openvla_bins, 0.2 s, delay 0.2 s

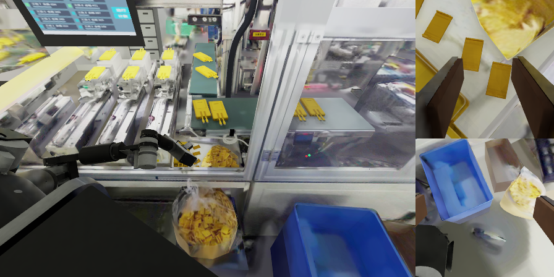R 545 214 -69, 27 29 92, 86 34 -37, 74. L -68 88 888, 42 34 84, 68 50 -54, 31. Base. Head 32 42. Camera 729, 1 -74 -67

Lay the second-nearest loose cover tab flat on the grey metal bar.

128 128 128 128 128 128 255 131 129 142 125 129 132 104 128 128 128 128 128
